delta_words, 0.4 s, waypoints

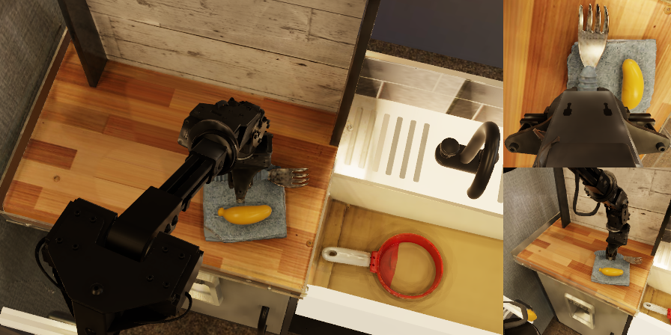R -14 821 309, 1 100 2, 1 2 -100, 20. Camera 999, 0 93 36, 100 0 0

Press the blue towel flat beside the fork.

R left 2 down 19 near 2 tipnear 1 open 13
